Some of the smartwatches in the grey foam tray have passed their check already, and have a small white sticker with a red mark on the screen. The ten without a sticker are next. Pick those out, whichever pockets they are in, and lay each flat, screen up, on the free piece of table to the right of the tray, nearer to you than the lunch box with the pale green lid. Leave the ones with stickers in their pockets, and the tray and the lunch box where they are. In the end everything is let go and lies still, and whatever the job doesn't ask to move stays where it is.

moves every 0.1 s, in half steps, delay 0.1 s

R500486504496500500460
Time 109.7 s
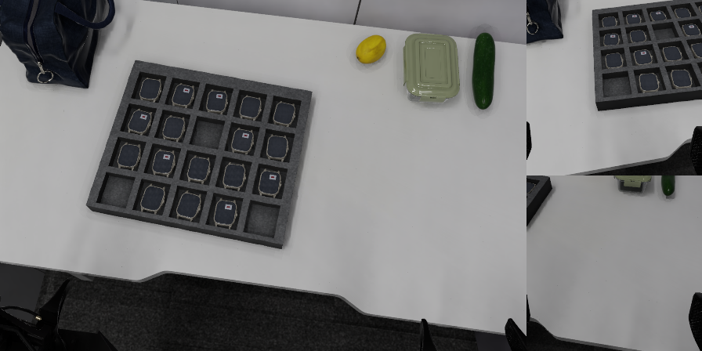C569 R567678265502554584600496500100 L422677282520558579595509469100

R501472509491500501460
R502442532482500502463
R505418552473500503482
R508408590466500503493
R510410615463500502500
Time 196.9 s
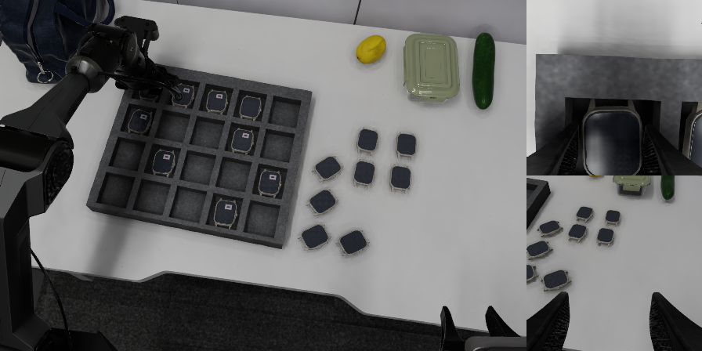C569 R567676269502554584600497500047 L444728382505598521598499480038

L504428502
L504446502
L504468502
L503478501
L504478502
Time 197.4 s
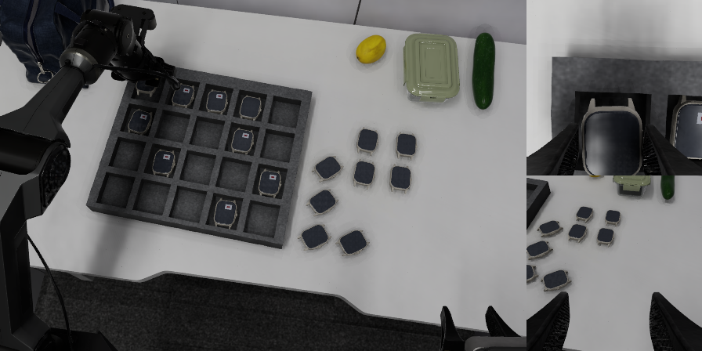C569 R567676269502554584600497500047 L444721382505598521598499480037

L504480502
L504484502
L501492502
hold
hold
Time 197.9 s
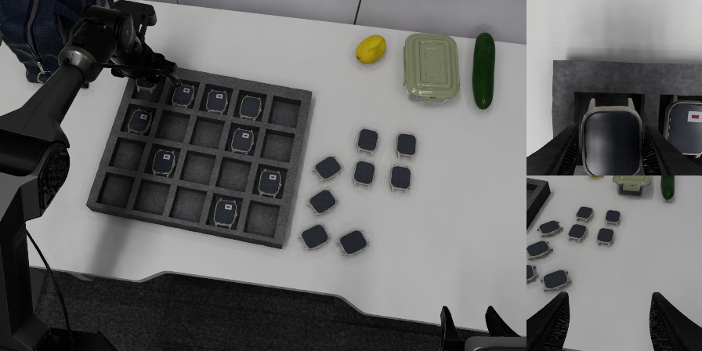C569 R567676269502554584600497500047 L445719382505597522598499480038

hold
L512492492
L524484485500502500490
L563482462502510499490
L593488442500516500490
L624500422500526500490
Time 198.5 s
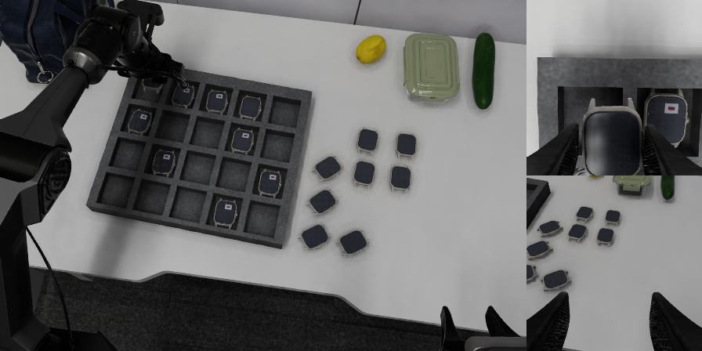C569 R567676269502554584600497500047 L453715378507597522597499476037

L639506417502530499490
L645508416503536498490
L647508414503538498490
L645506416503542498490
L645506416503542498490
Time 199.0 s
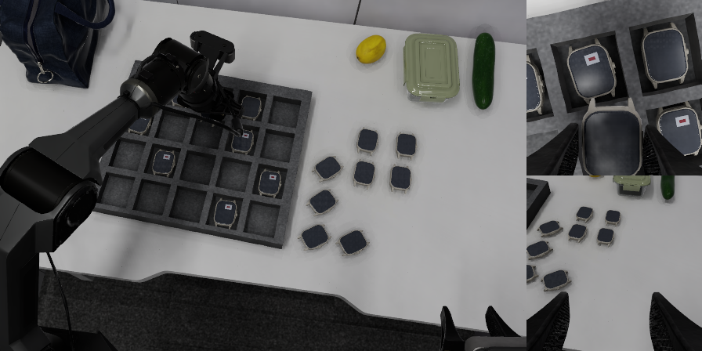C569 R567676269502554584600497500047 L484715360513597520587498451037

L645508416503544498490
L649508418505546497490
L648510416503546498490
L646512413502544499490
L643514412501540502490
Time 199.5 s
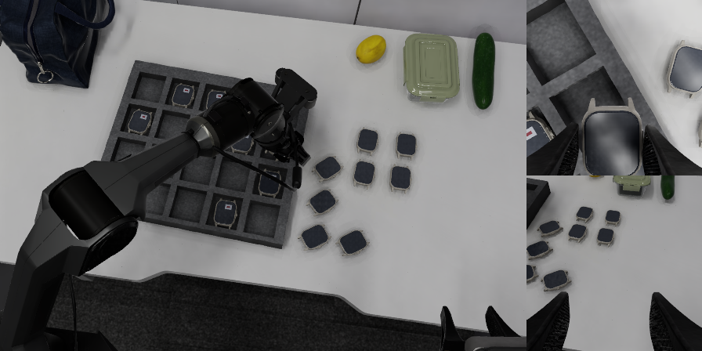C569 R567676269502554584600497500047 L515714343522596518568499427037

L642514411499538503490
L634530413499532503490
L625548417499528503490
L585574440499518503490
L547590462498510504490
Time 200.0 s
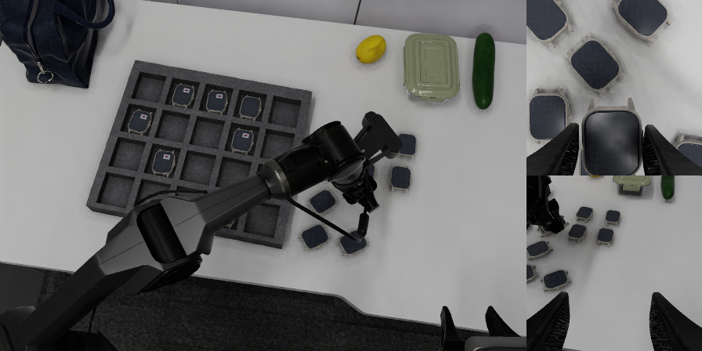C569 R567676269502554584600497500047 L544719325526595514550498413037

L516584487498504504490
L507568503
L505546508
L503536508
L500528507502500499514
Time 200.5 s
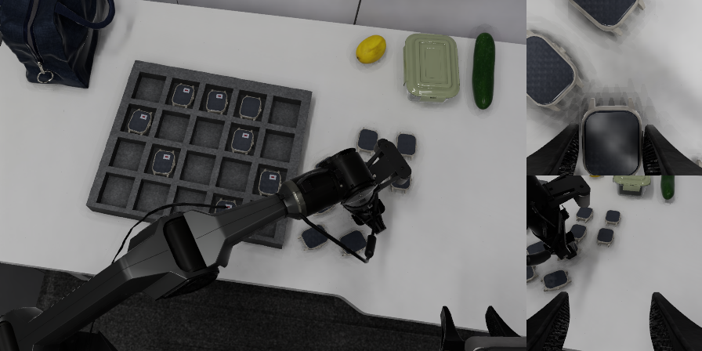C569 R567676269502554584600497500047 L546730323525596512548498413037

L499524506501500502512
L499520506501500502507
L499516506
L496514505
L498512504
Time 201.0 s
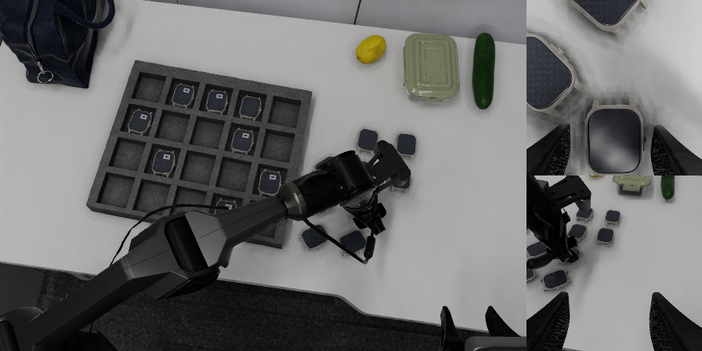C569 R567676269502554584600497500047 L546732323525596513548499412049

L498512504
L498510504
L499506503
hold
hold
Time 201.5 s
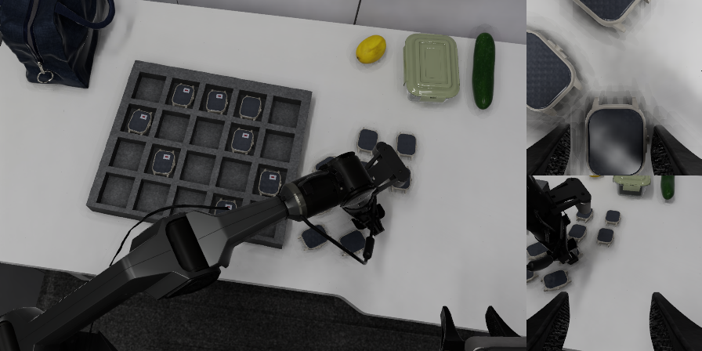C569 R567676269502554584600497500047 L546733324524596513548499412049

hold
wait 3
L499484498
L497466499501500497500
L486428511501496497500
L473394525501492497500
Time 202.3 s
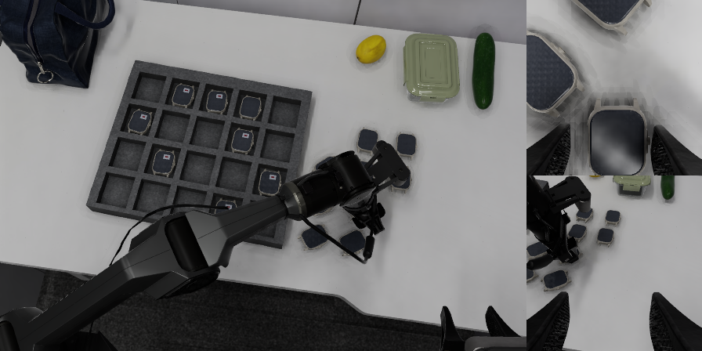C569 R567676269502554584600497500047 L546730324525596513549499413049

L436404560500476500491
L404426591498462501491
L382460612498444501495
L373484620500432500500
L376494621502426499500
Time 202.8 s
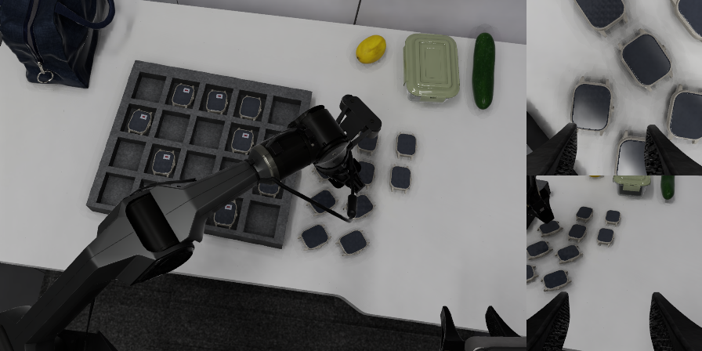C569 R567676269502554584600497500047 L527718342520596519571500429040

L381492618503426498500
L381492615502430496500
L383494614502434496500
L398506597503448498500
L413516582503462498500
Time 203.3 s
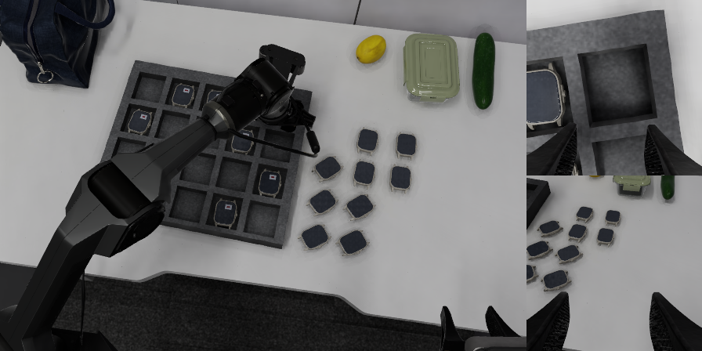C569 R567676269502554584600497500047 L502718365509596528595500470040

L445526552502478499500
L476532530502488499500
L495522510
L503512501
L502504499
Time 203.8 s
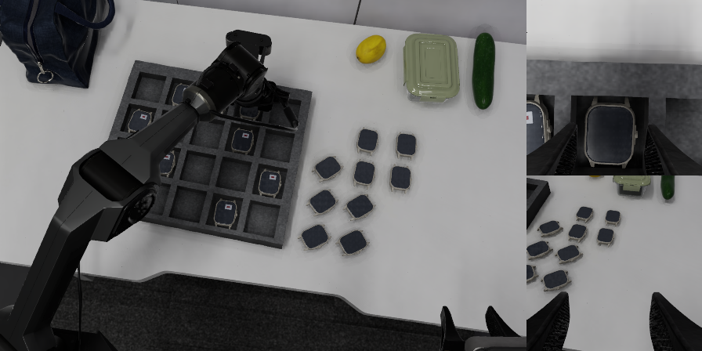C569 R567676269502554584600497500047 L495723373506595530598500480040

hold
hold
L499506498
L499512498
L497518499
L497520499
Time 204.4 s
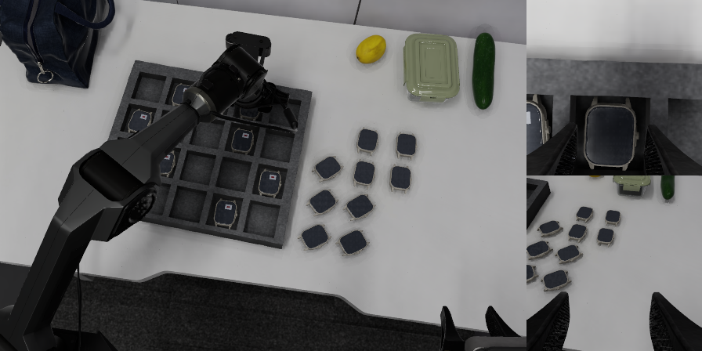C569 R567676269502554584600497500047 L495725372506595530598500480040

L497522499
L497522502
L497518502
L498514501
L498510501
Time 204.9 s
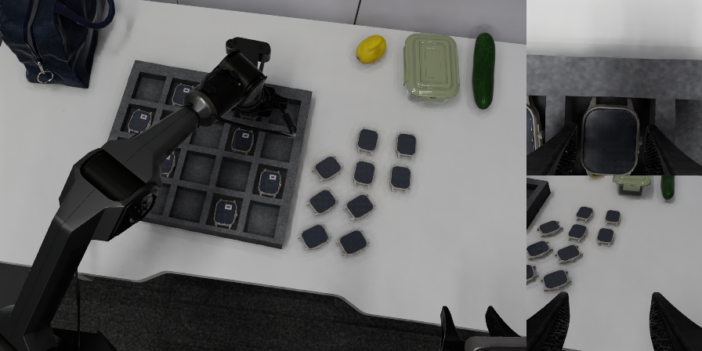C569 R567676269502554584600497500047 L494728372506595530598500480040

L498506501
L497504499
L497504499
L499504498
hold
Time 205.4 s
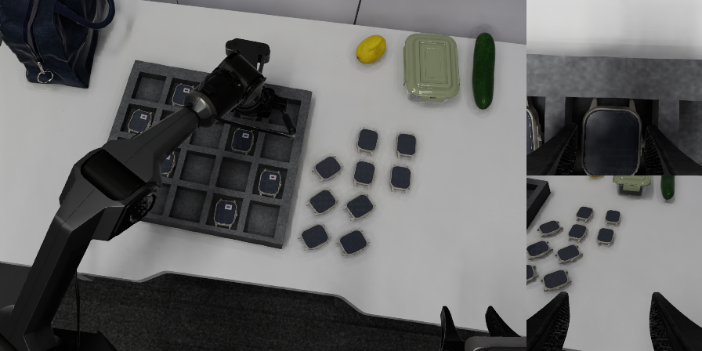C569 R567676269502554584600497500047 L494729372506595530598500480040

hold
hold
L500500500499500498486
L500500500499500498486
L500500500500502500488
L500500500500502500489
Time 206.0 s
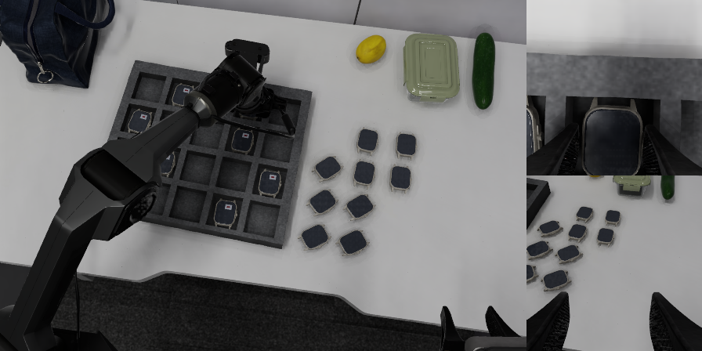C569 R567676269502554584600497500047 L494729372506595530598500480037

L500500500500502500489
L501488502
L501474502
L503446501
L506418501
L506428501
L502450499
L502472499
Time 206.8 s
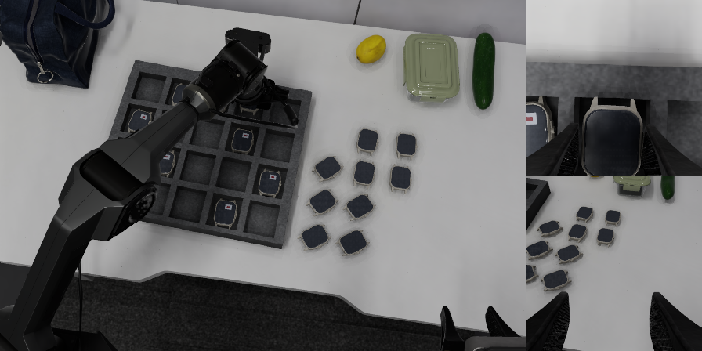C569 R567676269502554584600497500047 L494721373505595530598501480037

L501482497
L501482497
L502482499
L502484499
L503486501
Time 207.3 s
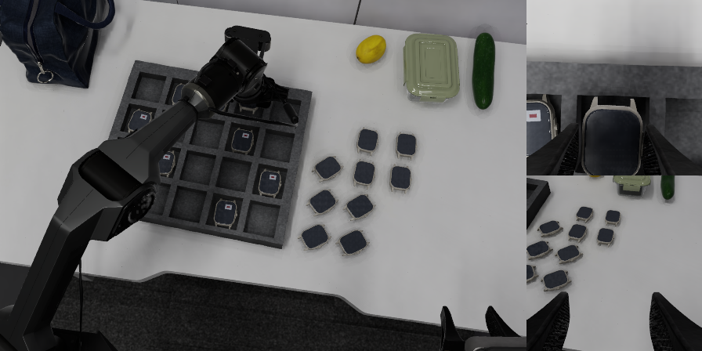C569 R567676269502554584600497500047 L494720373505595529598501480037

L502492499
hold
hold
hold
L502504499
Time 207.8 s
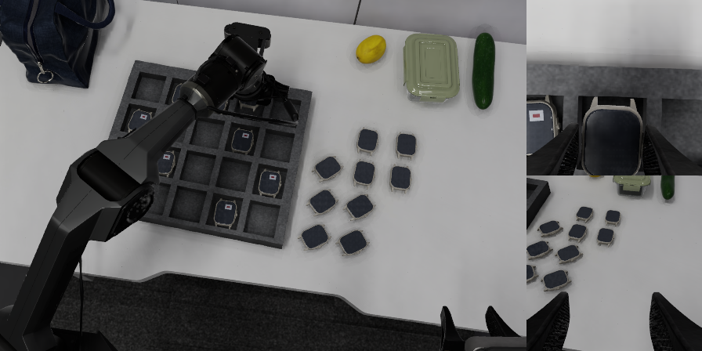C569 R567676269502554584600497500047 L495718373506595530598500480037

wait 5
L510494489
L519486481500504500490
L545484452500512500490
L567480431502520499490
L590486404503532498490
L606494391504540495490
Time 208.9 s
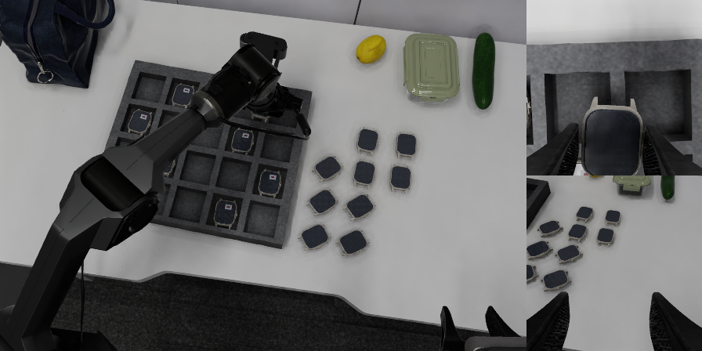C569 R567676269502554584600497500047 L504716362508596528595500470037

L614498388507548493490
L615498387507552493490
L615498387507556493490
L614498386507558493490
L614498386507558493490
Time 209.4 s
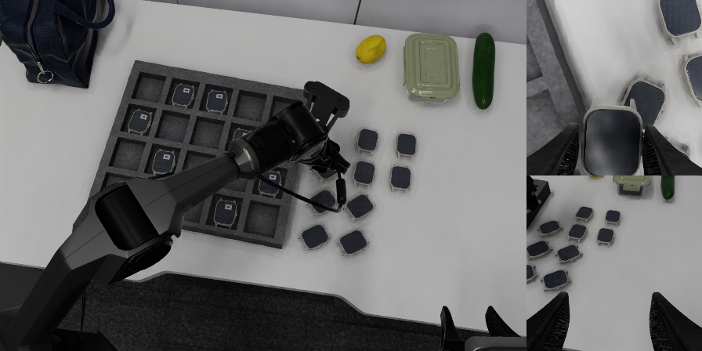C569 R567676269502554584600497500047 L528716338522594525578499437037

L616500385507558493490
L617504386507552493490
L617504386506550494490
L605524394504540495490
L592544403503532498490
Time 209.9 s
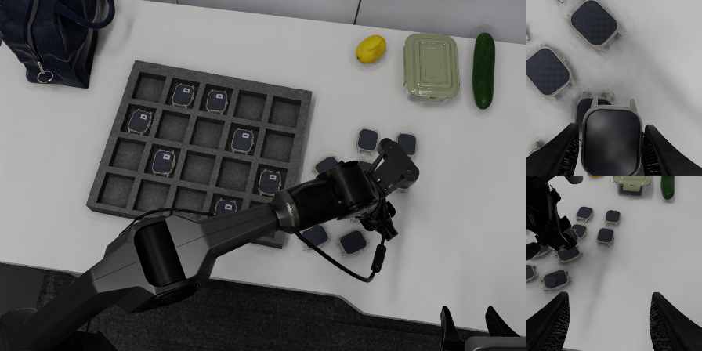C569 R567676269502554584600497500047 L552716314534592519549499413037

L559566436500518500490
L529578464501510502490
L509568492
L506552506
L504536507
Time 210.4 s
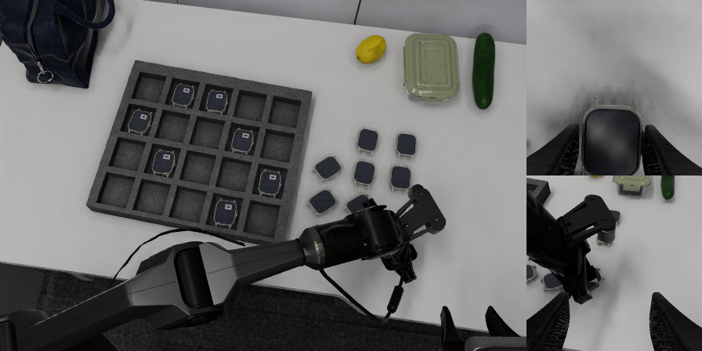C569 R567676269502554584600497500047 L559729304535592515541499409037

L504528507
L503520508501498497514
L502514506502500499512
L502510506502500499507
L500510507
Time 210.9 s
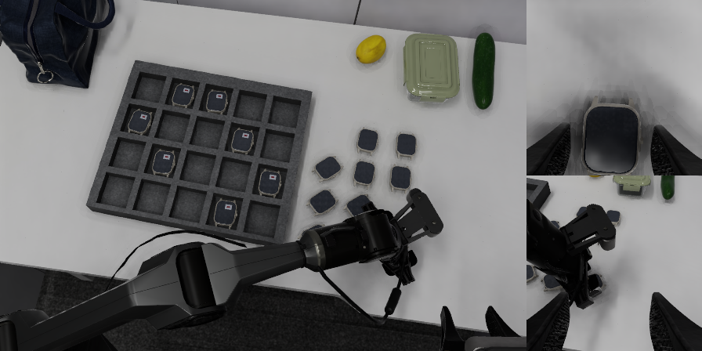C569 R567676269502554584600497500047 L560732304536592515541499409048

L500510507
L500510507
L499508506
L497508507
L497504507
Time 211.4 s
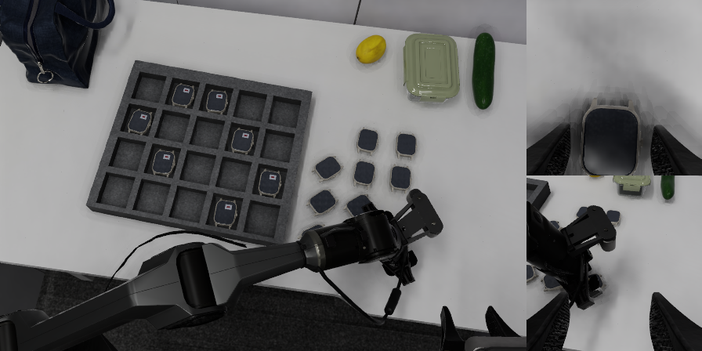C569 R567676269502554584600497500047 L560732304536592515541499409048

L499502506
hold
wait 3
L500480500
L500460500
L490416499
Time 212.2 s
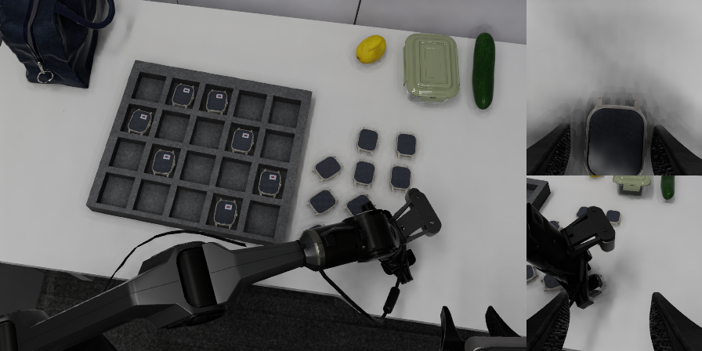C569 R567676269502554584600497500047 L560732305536592516541500409048

L481376500501498497500
L445360500502494496500
L445400500502494496500
L417414501504492495500
L388434503506486491500
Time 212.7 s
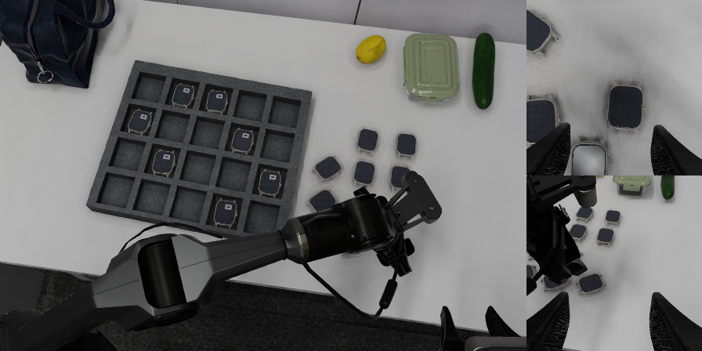C569 R567676269502554584600497500047 L551711305536591518543501410048

L356438505509480487500
L346438509513474480500
L343442511515472479500
L342446509516470477500
L341446508516470477500
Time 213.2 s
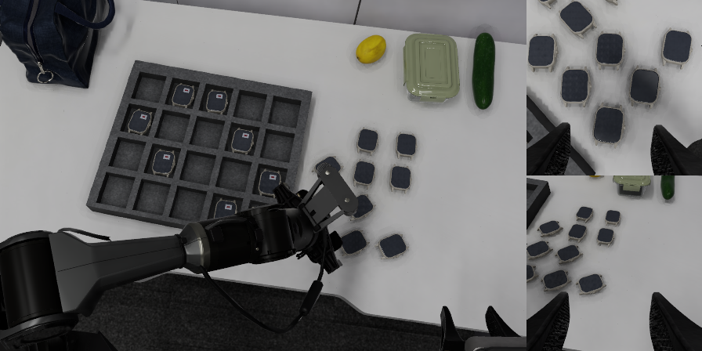C569 R567676269502554584600497500047 L518699306540586532557504418048

L340448506515470476500
L338450507515470476500
L338452507516470477500
L336454508516470480500
L337454505514472481500
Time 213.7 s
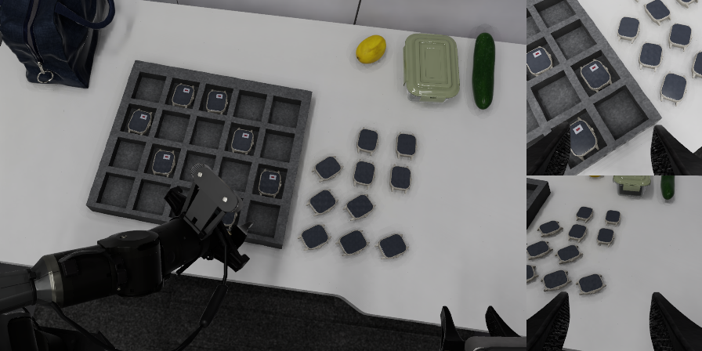C569 R567676269502554584600497500047 L484689307544574551573503432048

L334456505512474485500
L348466505508478490500
L364476500506482494500
L402488496502490499500
L431494492
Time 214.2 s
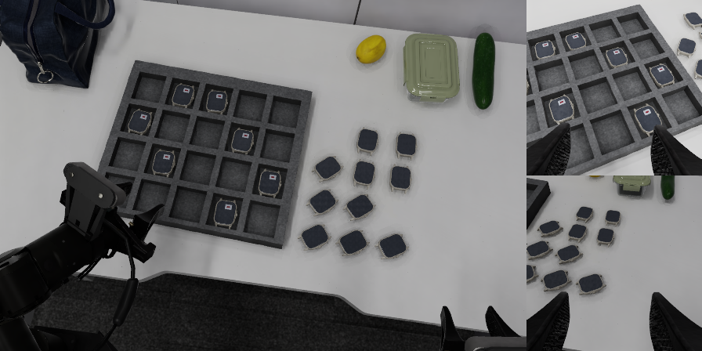C569 R567676269502554584600497500047 L454679309543564564583499444048

L464500492
L485506491
L495508492
L496508493
L496508493
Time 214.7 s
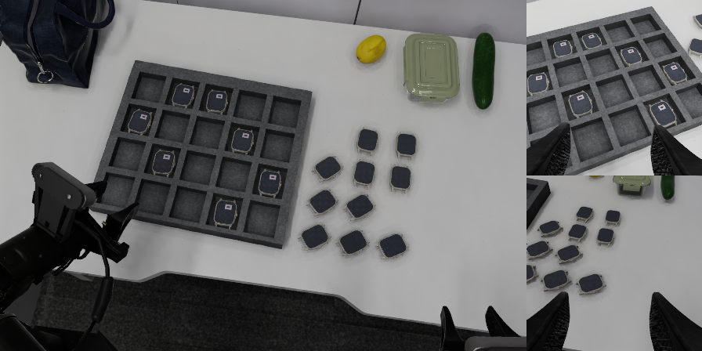C569 R567676269502554584600497500047 L450678309543564564583500444048

L497508495
L497506495
L498504497
hold
hold
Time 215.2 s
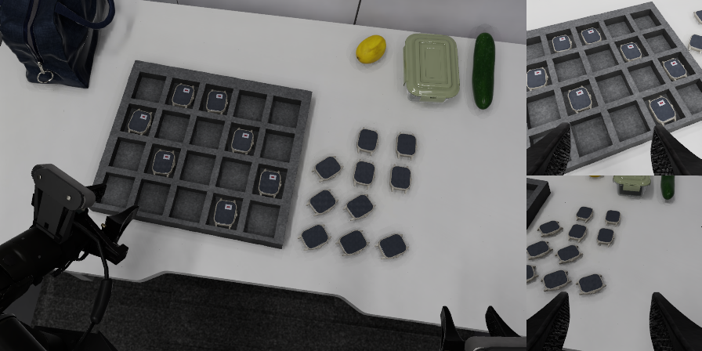C569 R567676269502554584600497500047 L450679308542565563583500444048

hold
hold
hold
hold
hold
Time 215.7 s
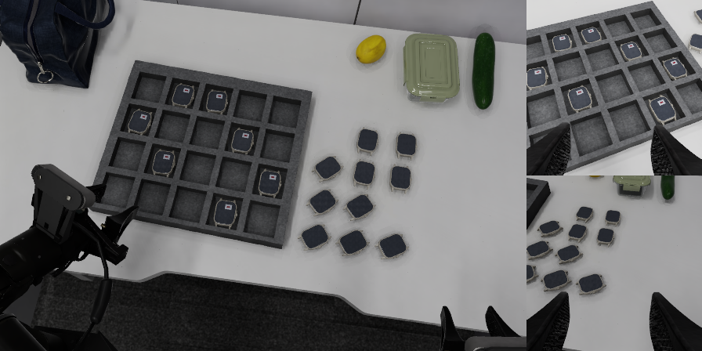C569 R567676269502554584600497500047 L450679308542565563583500444048

hold
hold
hold
hold
hold
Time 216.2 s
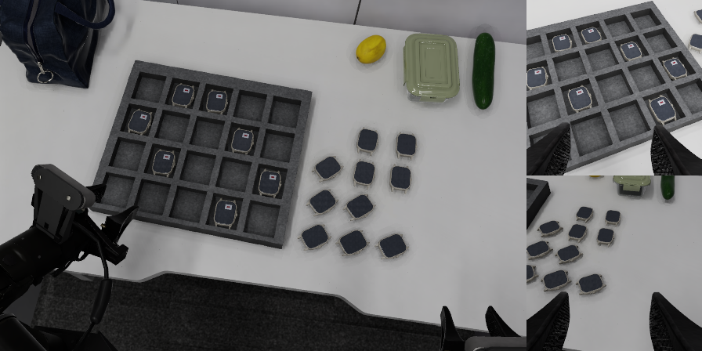C569 R567676269502554584600497500047 L450679308542565563583500444048

hold
hold
hold
hold
hold
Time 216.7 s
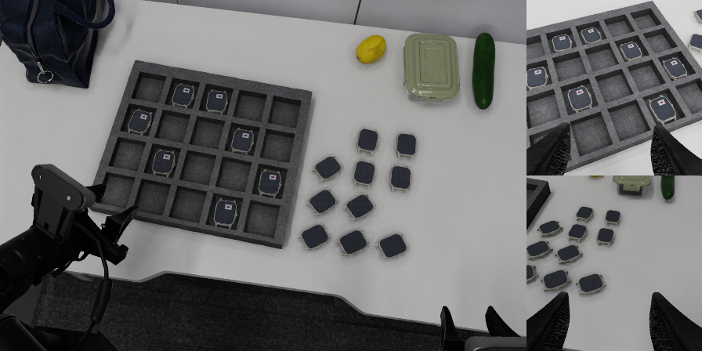C569 R567676269502554584600497500047 L450679308542565563583500444048

done
